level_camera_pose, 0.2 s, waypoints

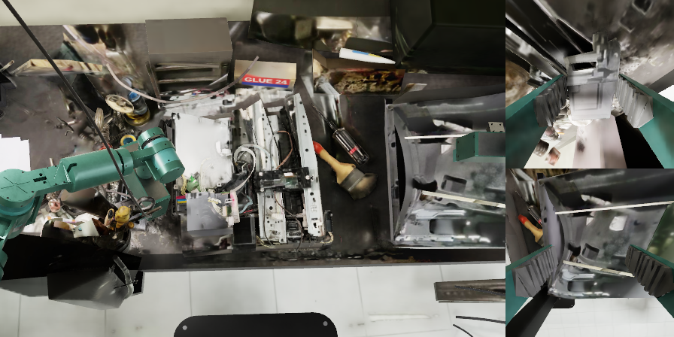R 454 1073 421, -2 97 26, 100 3 -3, 80. L -267 1285 384, -25 96 -15, 51 0 -86, 53. Camera 1331, 0 94 34, 100 0 0
R614768355498597526600503497080 L433821346475596485551500414053

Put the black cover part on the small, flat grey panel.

R613769355 L433822346475596485551500414013
